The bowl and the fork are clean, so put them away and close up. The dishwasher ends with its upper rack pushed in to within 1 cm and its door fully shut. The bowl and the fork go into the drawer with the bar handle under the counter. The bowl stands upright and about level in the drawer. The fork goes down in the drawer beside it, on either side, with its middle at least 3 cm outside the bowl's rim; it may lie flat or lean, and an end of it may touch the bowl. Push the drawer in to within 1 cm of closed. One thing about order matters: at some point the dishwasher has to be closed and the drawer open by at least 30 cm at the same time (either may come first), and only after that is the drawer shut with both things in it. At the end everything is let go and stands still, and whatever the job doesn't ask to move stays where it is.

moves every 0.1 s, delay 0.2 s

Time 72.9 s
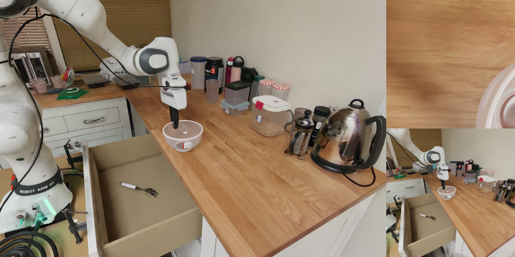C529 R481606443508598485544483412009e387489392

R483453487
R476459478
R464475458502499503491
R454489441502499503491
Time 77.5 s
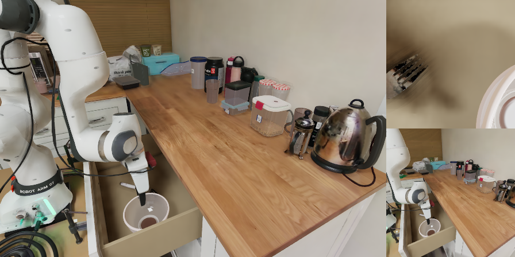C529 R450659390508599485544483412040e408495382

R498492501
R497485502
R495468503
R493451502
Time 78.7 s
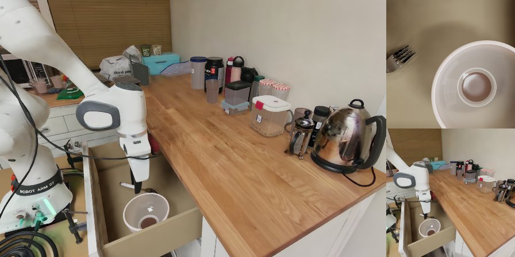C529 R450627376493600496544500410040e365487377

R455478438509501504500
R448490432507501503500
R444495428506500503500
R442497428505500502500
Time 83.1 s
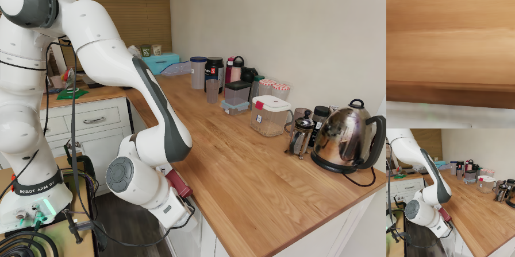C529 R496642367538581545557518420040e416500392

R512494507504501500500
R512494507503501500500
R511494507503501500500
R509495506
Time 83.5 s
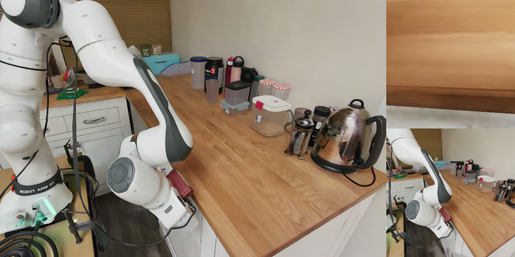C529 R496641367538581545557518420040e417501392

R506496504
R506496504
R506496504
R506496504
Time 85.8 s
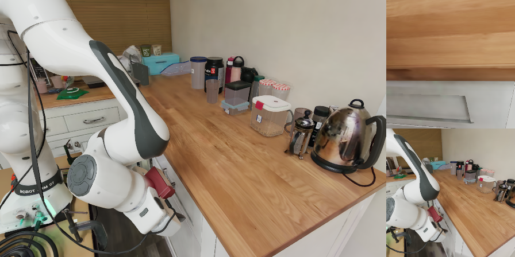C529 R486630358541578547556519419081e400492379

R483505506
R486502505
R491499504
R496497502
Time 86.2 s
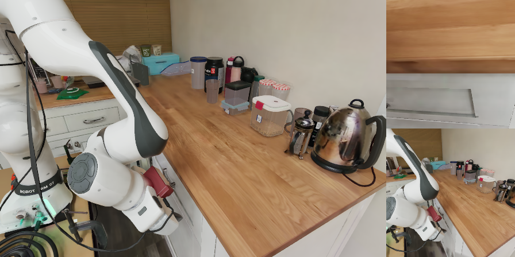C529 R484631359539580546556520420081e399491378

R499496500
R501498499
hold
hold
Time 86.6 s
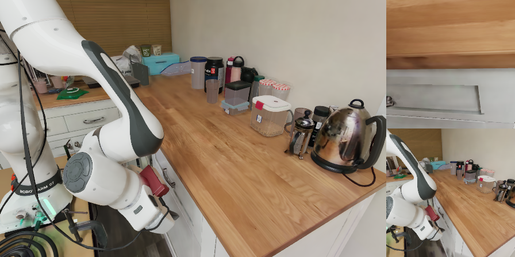C529 R481631360539579547556520420081e396490376

R500502499
R500502499
R500502499
R500502499
R500502499
R500502499
R501502499
R501502499
R501502499
R501502499
R501502499
R501502499
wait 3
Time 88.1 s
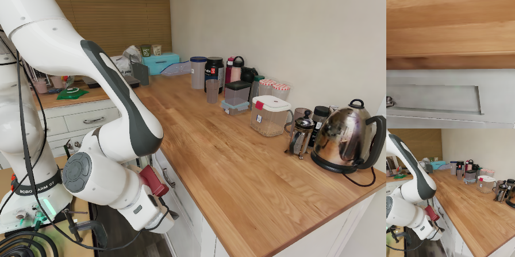C529 R481631360538579547556520420081e396490376

hold
hold
hold
hold
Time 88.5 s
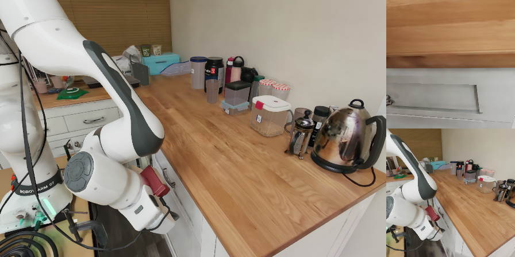C529 R482631360538580547556520420081e397491376

done
